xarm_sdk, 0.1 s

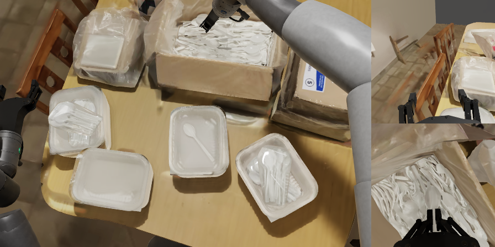R 660 -206 148, 35 14 -92, 55 -83 9, 5. L 593 285 237, 95 -16 -26, -16 -99 0, 72. Camera 141 -48 916, 33 -2 -94, -30 -95 -9
right.set_servo_cartesian([660.5, -206.5, 148.3, 174.7, -21.7, 35.4])
right.set_gripper_position(57)
left.set_servo_cartesian([593.4, 285.3, 236.9, 179.9, -75.1, -9.2])
left.set_gripper_position(850)

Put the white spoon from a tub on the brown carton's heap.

right.set_servo_cartesian([660.5, -204.8, 129.6, 174.8, -21.5, 35.5])
right.set_gripper_position(0)
left.set_servo_cartesian([593.4, 285.1, 237.0, 180.0, -75.1, -9.3])
